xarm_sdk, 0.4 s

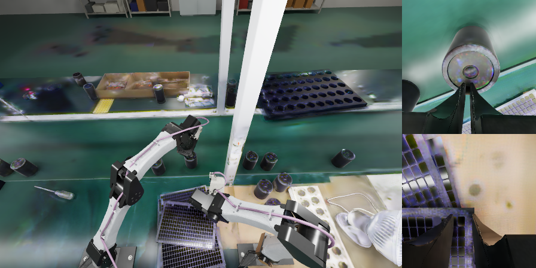R 177 -121 30, 51 -9 -86, -13 -99 3, 21. L 408 -5 103, 33 -16 -93, -43 -90 0, 5. Camera -56 -66 852, 62 0 -78, -2 -100 -1
right.set_servo_cartesian([177.4, -121.4, 30.2, 178.3, -31.1, -6.7])
right.set_gripper_position(207)
left.set_servo_cartesian([408.2, -4.8, 103.1, 179.7, -21.4, -25.6])
left.set_gripper_position(49)

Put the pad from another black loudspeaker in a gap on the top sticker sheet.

right.set_servo_cartesian([183.8, -132.2, 82.5, 190.2, -38.4, -11.5])
right.set_gripper_position(161)
left.set_servo_cartesian([377.3, -4.2, 140.4, 179.1, -24.7, -21.4])
left.set_gripper_position(13)
